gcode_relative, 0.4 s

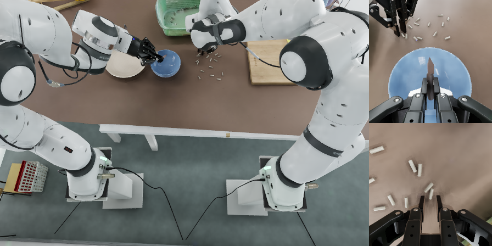R 523 -53 14, 6 8 -100, 61 79 10, 21. L 419 127 83, 6 -75 -65, -100 -10 1, 11. Camera -199 -11 923, 37 2 -93, 5 -100 0

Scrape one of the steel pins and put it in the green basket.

T1 G91 G1 X-0.5 Y-0.3 Z0.1 A0.0 B0.0 C0.0 S20.4
T2 G91 G1 X-0.1 Y-0.4 Z0.3 A0.0 B0.0 C0.0 S0.0
